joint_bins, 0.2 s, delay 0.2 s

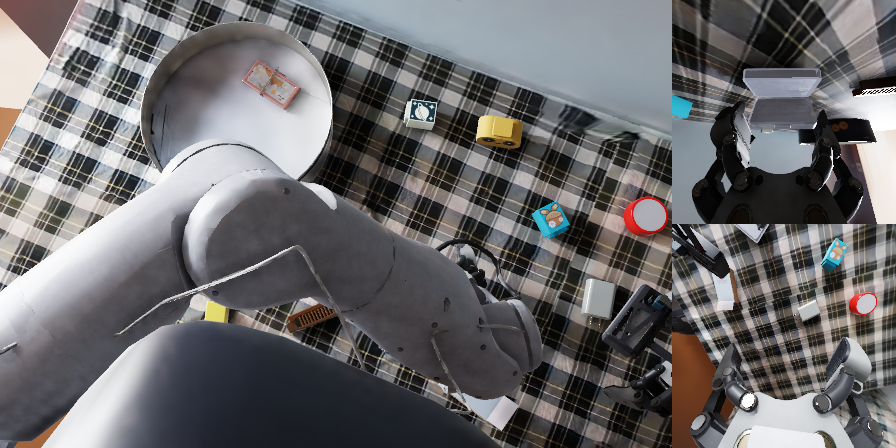R joints -75 -18 77 -109 -21 -52 65, 351 -309 152, 11 41 -90, 97 -26 0, 121. L joints -8 -115 44 -71 24 -35 -60, 347 -59 44, 33 27 -91, -63 77 0, 86. Camera 193 -1 999, 17 8 -98, 42 -91 0

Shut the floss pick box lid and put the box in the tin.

128 128 128 128 128 128 128 255 132 131 124 128 132 126 123 214
